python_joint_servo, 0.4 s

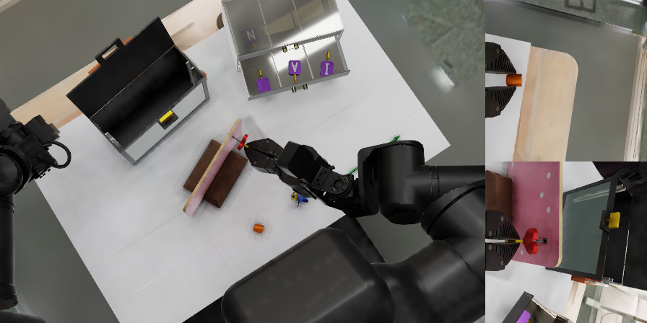R joints 20 -52 36 -132 -41 23 -30, 320 -115 109, 68 34 -65, 45 -89 0, 4. L joints -59 33 -68 -57 110 45 47, 580 232 58, 26 4 -97, 16 -99 0, 16. Camera 145 22 1338, 14 -9 -99, -54 -84 0
right.servo_j([0.343, -0.913, 0.624, -2.309, -0.708, 0.402, -0.520])
right.gripper.move(0.004)
left.servo_j([-1.027, 0.571, -1.195, -0.992, 1.926, 0.785, 0.812])
left.gripper.move(0.016)

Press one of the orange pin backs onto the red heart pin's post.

right.servo_j([0.328, -0.901, 0.624, -2.308, -0.712, 0.416, -0.520])
right.gripper.move(0.000)
left.gripper.move(0.000)
